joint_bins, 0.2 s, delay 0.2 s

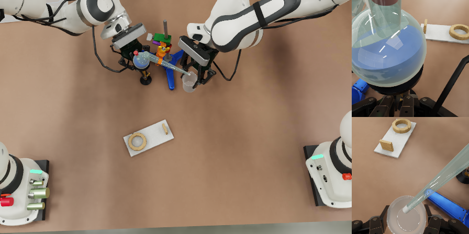R joints -8 44 52 -124 4 152 -98, 323 -65 62, -39 44 -81, 75 66 0, 58. L joints -7 45 -30 -103 -24 121 133, 374 105 57, -60 -36 -71, -52 85 0, 11. Camera -185 -6 1067, 34 0 -94, -5 -100 -2

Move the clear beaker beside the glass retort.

128 128 128 128 128 128 128 51 128 128 128 128 127 127 127 1
